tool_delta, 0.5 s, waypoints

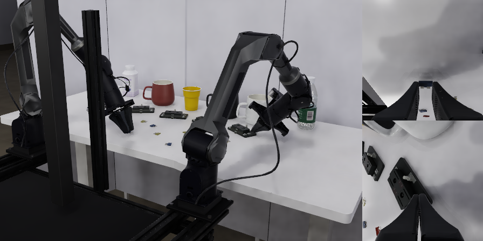R 239 475 1338, -47 69 56, 77 63 -14, 0. L -171 476 1339, 42 87 -24, 51 -1 86, 16. Camera 500, 0 32 95, 100 0 0

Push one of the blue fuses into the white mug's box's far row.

R483517513497495504500 L402560495486510575484
